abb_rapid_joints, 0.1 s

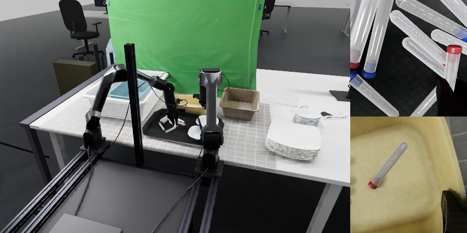R joints 15 115 -81 -8 40 32, 446 -192 57, 33 -1 -94, -18 -98 -6, 8. L joints -53 118 -83 -8 49 -53, 250 -59 34, 1 -19 -98, 9 -98 19, 10. Camera -906 -398 774, 83 24 -50, 28 -96 0
T_ROB_R: MoveAbsJ [15.2,115.4,-80.6,-8.0,40.2,32.5], vmax, fine, tool0;
T_ROB_R: g_MoveTo 7.7;
T_ROB_L: MoveAbsJ [-53.5,118.3,-83.3,-7.5,49.4,-52.7], vmax, fine, tool0;
T_ROB_L: g_MoveTo 10.2;

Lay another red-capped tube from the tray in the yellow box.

T_ROB_R: g_MoveTo 1.9;
T_ROB_L: MoveAbsJ [-55.0,115.7,-87.1,-2.9,54.1,-48.3], vmax, fine, tool0;
T_ROB_L: g_MoveTo 4.1;
